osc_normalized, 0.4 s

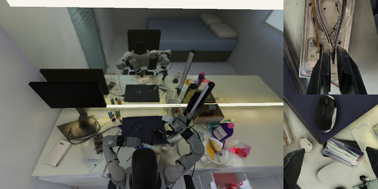R 295 -189 168, 14 21 -97, 82 -57 0, 82. L 163 -21 64, -13 -40 -91, -96 29 1, 6. Camera -88 33 995, 65 -3 -76, -3 -100 2

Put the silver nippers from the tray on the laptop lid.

[0.000, 0.000, 0.000, 0.000, 0.000, 0.000, -1.00, 0.003, 0.000, 0.007, 0.001, 0.005, -0.002, 1.00]
